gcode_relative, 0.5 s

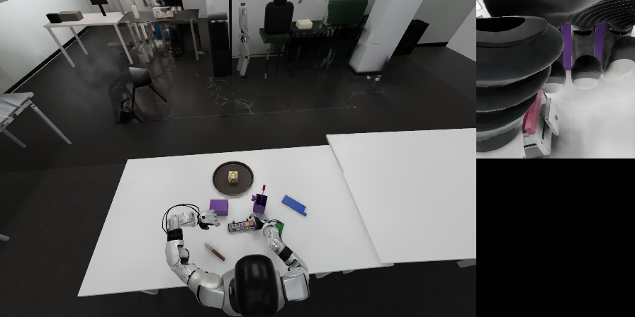R 321 -40 20, -4 50 -86, -100 -8 0, 54, tips -11 -69 134, -11 -136 131, 4 -79 86, 19 -84 84, 33 -87 74. L 285 167 121, -1 -1 -100, 26 -97 1, 32, tips -13 74 135, -14 119 134, -1 79 85, 14 83 83, 28 83 77. Camera -73 42 1062, 64 -2 -77, -6 -100 -2

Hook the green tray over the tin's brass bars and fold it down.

T1 G91 G1 X-4.1 Y-26.9 Z34.3 A0.3 B0.3 C-1.5 S57.7
T2 G91 G1 X0.0 Y0.0 Z0.0 A0.0 B0.0 C0.0 S35.4
